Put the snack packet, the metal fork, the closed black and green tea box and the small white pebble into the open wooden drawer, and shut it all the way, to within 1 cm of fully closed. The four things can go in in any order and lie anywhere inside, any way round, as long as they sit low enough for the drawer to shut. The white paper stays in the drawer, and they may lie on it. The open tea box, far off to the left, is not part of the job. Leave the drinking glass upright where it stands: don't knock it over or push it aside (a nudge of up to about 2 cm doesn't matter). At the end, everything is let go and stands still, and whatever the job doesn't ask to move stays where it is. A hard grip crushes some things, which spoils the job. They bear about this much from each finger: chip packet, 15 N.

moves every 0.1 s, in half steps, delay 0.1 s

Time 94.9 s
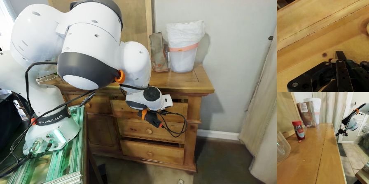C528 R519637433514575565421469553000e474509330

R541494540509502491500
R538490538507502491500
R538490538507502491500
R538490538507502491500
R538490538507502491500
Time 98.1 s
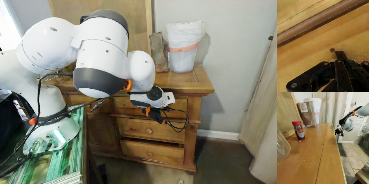C528 R527636441519571568421470554008e476514334

R443424345463496512540
R431418351457494515540
R426420359456494517540
R429438381460494517540
R434458397466496516540
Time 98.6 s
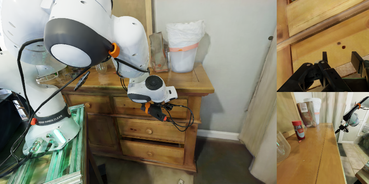C528 R526624426519579559421476557051e471495332

R441480418475498515532
R449496435481500514524
R454506445485500512515
R458510450487500511507
R461512452487500511500
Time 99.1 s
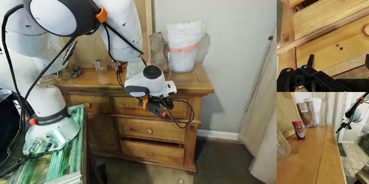C528 R523619420516583553421479558088e466482336

R462510452487500511500
R471504457489500507500
R487496469490498501500
R498492480494498499500
R503492492
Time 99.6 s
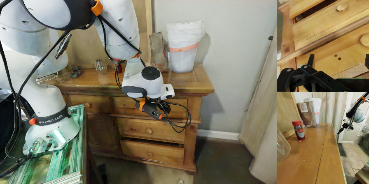C528 R518621415512586550423477559087e464479337

R504496498
R504500502
R502504504
R502504504
R502504504
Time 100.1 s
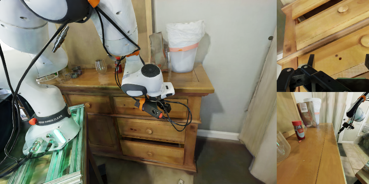C528 R518620414512587548422478559087e463477338

R502504504
R502504504
R502504504
R502504504
R502504504
R504504502
R506502501
R508500499
R506498499
R504498500
